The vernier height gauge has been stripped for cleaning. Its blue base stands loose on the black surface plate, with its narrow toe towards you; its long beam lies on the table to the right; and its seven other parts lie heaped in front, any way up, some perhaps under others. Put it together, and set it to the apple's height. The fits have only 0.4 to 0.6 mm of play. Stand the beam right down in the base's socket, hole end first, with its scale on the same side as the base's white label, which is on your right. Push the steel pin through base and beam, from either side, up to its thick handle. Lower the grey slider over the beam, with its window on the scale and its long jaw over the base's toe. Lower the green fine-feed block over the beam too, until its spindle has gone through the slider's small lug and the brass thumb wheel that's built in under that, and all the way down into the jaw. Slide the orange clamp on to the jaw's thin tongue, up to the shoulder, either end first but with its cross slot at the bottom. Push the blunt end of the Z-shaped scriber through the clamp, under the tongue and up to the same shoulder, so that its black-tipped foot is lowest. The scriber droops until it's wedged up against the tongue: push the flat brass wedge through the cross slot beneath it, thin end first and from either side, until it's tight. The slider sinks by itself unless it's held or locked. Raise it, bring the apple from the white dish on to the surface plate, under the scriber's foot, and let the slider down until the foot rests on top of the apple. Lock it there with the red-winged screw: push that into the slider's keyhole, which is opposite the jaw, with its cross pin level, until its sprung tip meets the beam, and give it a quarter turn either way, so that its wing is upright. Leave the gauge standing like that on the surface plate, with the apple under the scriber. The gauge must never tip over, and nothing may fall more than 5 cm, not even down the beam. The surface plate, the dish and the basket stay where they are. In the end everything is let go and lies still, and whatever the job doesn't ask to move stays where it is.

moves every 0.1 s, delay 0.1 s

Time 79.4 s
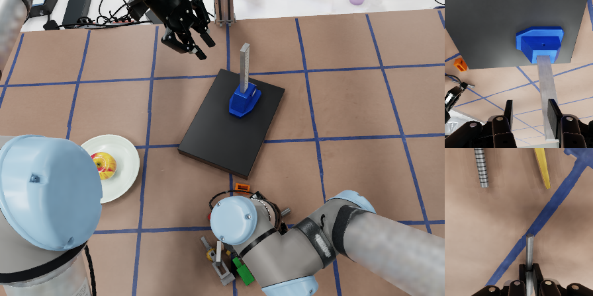C565 R525699295534592520447500585011 L482641378554579472546500589040

R501501499500500500513
R500500499500500500513
R500500499500500500513
R498494498500500500507
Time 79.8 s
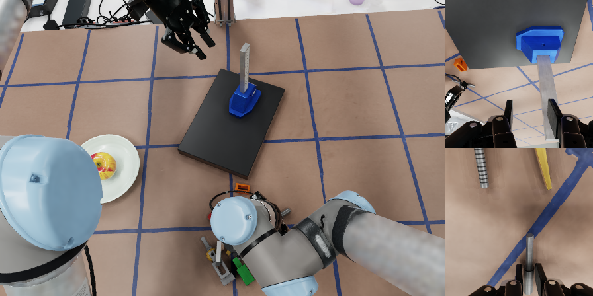C565 R525699295534592520447500585021 L482641378554579472546500589040

R496488497
R494483496
R491478497
R490476497
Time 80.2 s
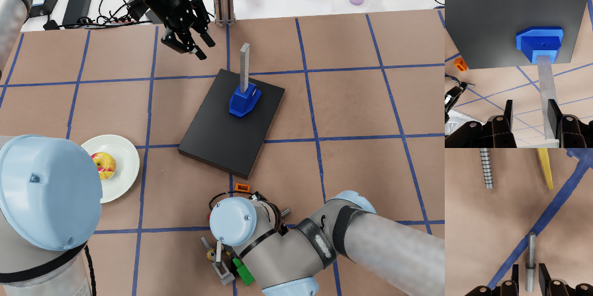C565 R525697294534592520447501585024 L482641378554579472546500589040

R490475496
R490476496
R492481497
R494487498
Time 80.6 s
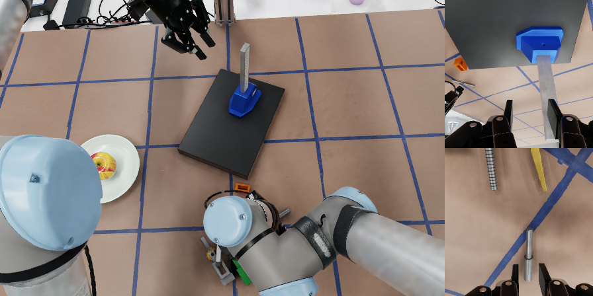C565 R523692293534592520447501585024 L482641378554579472546500589040

R496491499
R497495500
R498496500
R498497500
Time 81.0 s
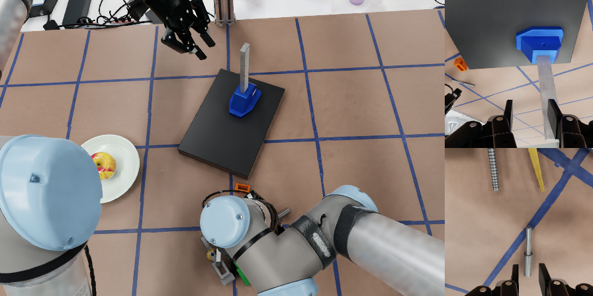C565 R522690292534592520447501585024 L482641378554579472546500589040

R498498500
hold
hold
hold
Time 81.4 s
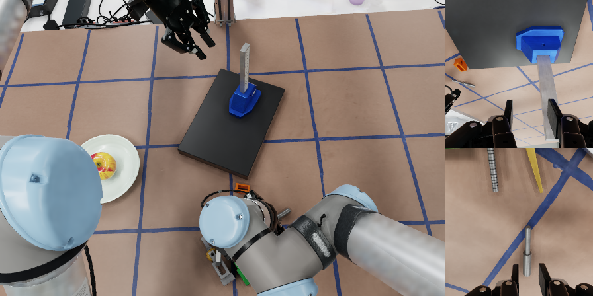C565 R521689292534592520447501585024 L482641378554579472546500589040

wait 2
R503502501498500502500
R509504501493500505500
R516507503486501510500
R523508503479501517500
R526506505474502525500
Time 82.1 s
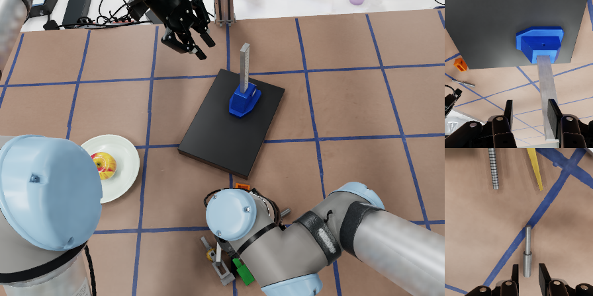C565 R523690293530594516447503585024 L482641378554579472546500589040

R526501508474502532500
R523494512477502537500
R520487516483502539500
R516483518489502536500
